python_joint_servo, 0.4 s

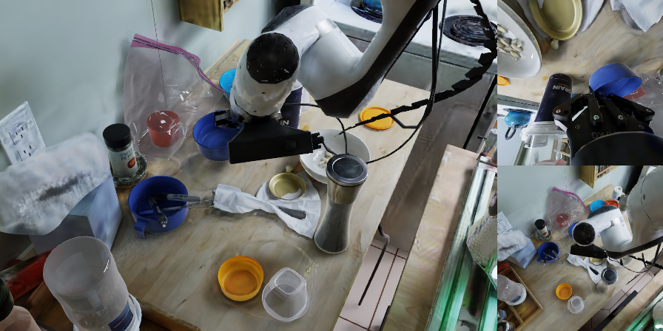R joints 48 15 -42 -141 -68 160 122, 524 10 79, 37 -43 -82, 76 65 0, 5. Camera 163 650 713, 34 -62 -71, -87 -49 1
arm.servo_j([0.844, 0.260, -0.736, -2.455, -1.190, 2.784, 2.121])
arm.gripper.move(0.005)

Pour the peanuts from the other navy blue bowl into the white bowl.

arm.servo_j([0.839, 0.353, -0.740, -2.434, -1.237, 2.843, 2.211])
arm.gripper.move(0.000)
